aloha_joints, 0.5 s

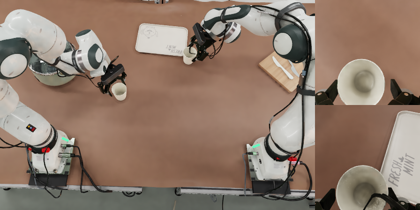R joints 13 33 14 -111 45 141 -118, 525 -157 61, -16 56 -81, 96 26 -1, 89. L joints -29 5 -8 -151 -44 144 136, 279 227 71, -30 -31 -90, -72 70 -1, 89. Camera -297 24 1180, 41 0 -91, 3 -100 2
[-0.513, 0.088, -0.139, -2.628, -0.773, 2.519, 2.372, 1.00, 0.219, 0.581, 0.253, -1.934, 0.789, 2.454, -2.054, 1.00]

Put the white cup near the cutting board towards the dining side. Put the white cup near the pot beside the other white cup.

[-0.510, 0.125, -0.150, -2.604, -0.778, 2.524, 2.376, 1.00, 0.218, 0.589, 0.256, -1.925, 0.792, 2.455, -2.058, 1.00]
